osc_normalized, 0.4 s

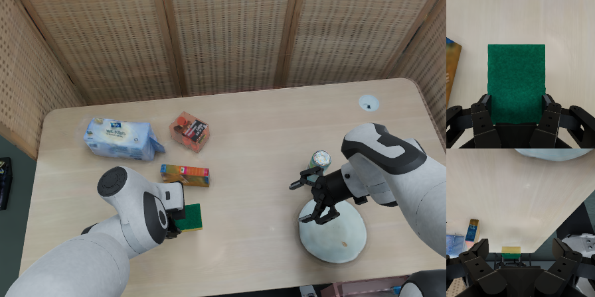R 350 -181 164, -7 75 -65, -100 -9 0, 84. L 358 156 114, 0 -26 -97, -100 -2 1, 57. Camera 76 34 1079, 45 -3 -89, -11 -99 -2

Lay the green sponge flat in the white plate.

[0.004, 0.487, -0.101, -0.161, -0.011, -0.003, -0.99, -0.052, -0.589, 0.031, 0.005, 0.005, 0.058, 0.60]
